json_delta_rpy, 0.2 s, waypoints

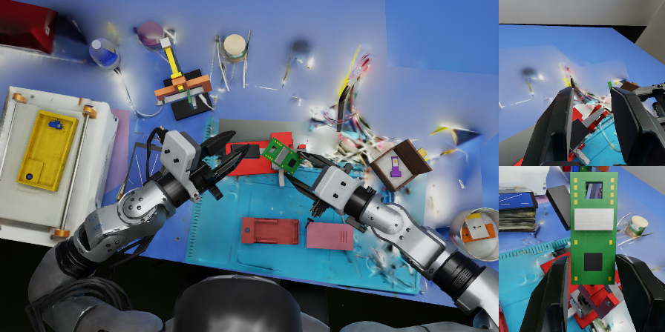R 260 -69 170, 51 79 -35, 86 -50 13, 33. L 282 28 232, 64 -74 -18, -66 -66 36, 28. Camera 159 8 873, 14 0 -99, 4 -100 1

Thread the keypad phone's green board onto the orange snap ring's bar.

{"right": {"position": {"x": 11.3, "y": 2.1, "z": 2.7}, "rotation": {"roll": 2.5, "pitch": -2.5, "yaw": -4.1}, "grip": 0.22}, "left": {"position": {"x": -0.9, "y": 3.6, "z": 6.0}, "rotation": {"roll": -4.8, "pitch": -1.8, "yaw": 3.3}}}
